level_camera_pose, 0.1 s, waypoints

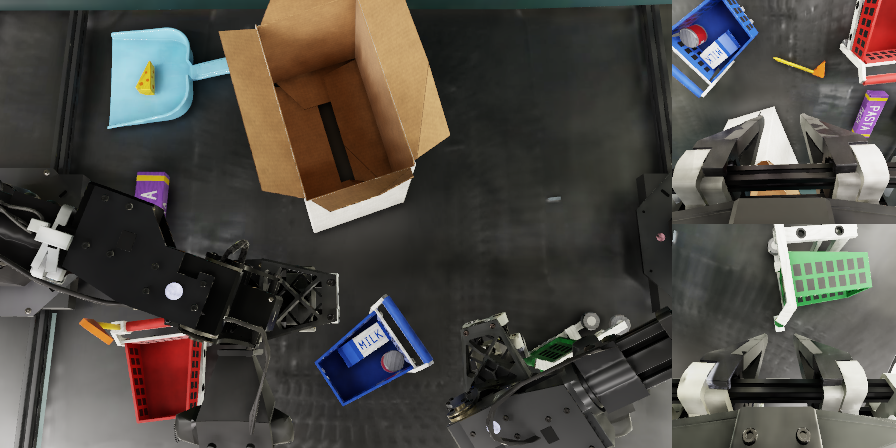R 195 713 -1, 42 86 28, 32 14 -94, 28. L -84 597 66, 5 99 9, -100 5 -1, 37. Camera 802, -3 97 24, 100 3 0
R549678250542586528532514406028 L479649267505599509400505499037

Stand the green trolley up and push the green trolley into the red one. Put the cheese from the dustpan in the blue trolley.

R548678249541587528533514407029 L471647272502600508404504474039
